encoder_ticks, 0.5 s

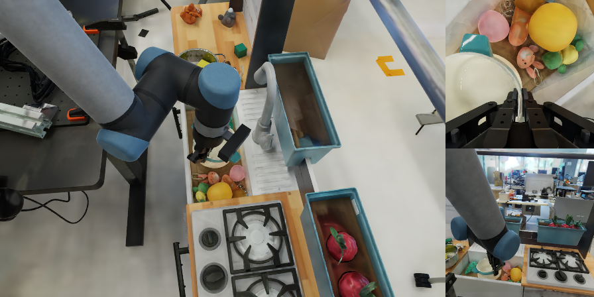R joints -207 -37 103 -149 -95 10, 554 -160 -8, -15 -2 -99, -60 -79 11, 5. Camera 580 -488 669, 3 46 -89, 100 -5 1
-311,1625,3222,354,967,2166,5

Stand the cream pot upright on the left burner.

-358,1541,3250,388,986,2238,0
